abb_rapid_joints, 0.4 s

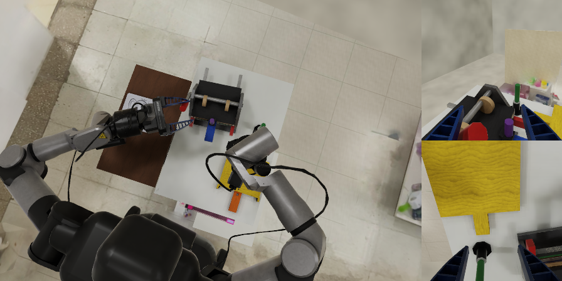R joints -118 -66 93 -98 70 -78 -35, 413 -154 152, 10 0 -100, -3 100 0, 51. L joints -24 67 -25 -121 -66 -10 -40, 453 66 213, 58 -81 -2, -81 -58 0, 59. Camera 228 -119 1245, 16 8 -98, 41 -91 0
T_ROB_R: MoveAbsJ [-117.9,-65.8,93.1,-98.5,70.5,-77.8,-35.2], vmax, fine, tool0;
T_ROB_R: g_MoveTo 51.2;
T_ROB_L: MoveAbsJ [-23.9,66.6,-24.5,-120.8,-65.7,-9.6,-40.1], vmax, fine, tool0;
T_ROB_L: g_MoveTo 59.2;

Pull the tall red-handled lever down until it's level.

T_ROB_R: g_MoveTo 50.3;
T_ROB_L: MoveAbsJ [-22.8,71.6,-28.7,-124.5,-69.8,-9.2,-43.8], vmax, fine, tool0;
T_ROB_L: g_MoveTo 59.6;
